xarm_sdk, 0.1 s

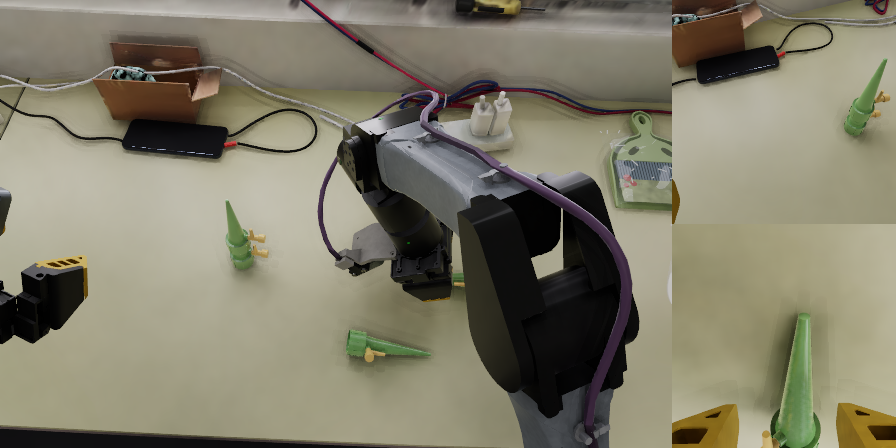R 359 -98 29, -5 -43 -90, 100 -4 -4, 38. L 259 317 215, 82 -31 -47, -34 -94 1, 93. Camera 1 7 699, 53 4 -84, 8 -100 0
right.set_servo_cartesian([359.2, -97.8, 29.4, -177.5, 25.3, 89.0])
right.set_gripper_position(350)
left.set_servo_cartesian([258.8, 316.6, 214.7, 178.4, -61.7, -18.7])
left.set_gripper_position(850)

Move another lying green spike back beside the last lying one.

right.set_servo_cartesian([363.0, -98.5, 17.2, -179.0, 27.2, 87.8])
right.set_gripper_position(348)
left.set_servo_cartesian([258.9, 316.6, 214.8, 178.5, -61.7, -18.8])
